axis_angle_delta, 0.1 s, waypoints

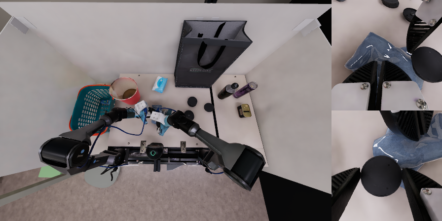R 208 8 56, 6 35 -94, 95 -32 -6, 73. L 287 63 46, 22 -75 -62, -89 -41 17, 6. Camera 110 -25 690, 28 0 -96, 1 -100 0

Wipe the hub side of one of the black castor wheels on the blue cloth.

right position: 2.6 0.6 0.8; rotation: 0.38 -0.87 -0.32 4.6; gripper: 5.5
left position: -0.1 -0.2 0.2; rotation: -0.65 -0.14 -0.75 1.3; gripper: 0.5
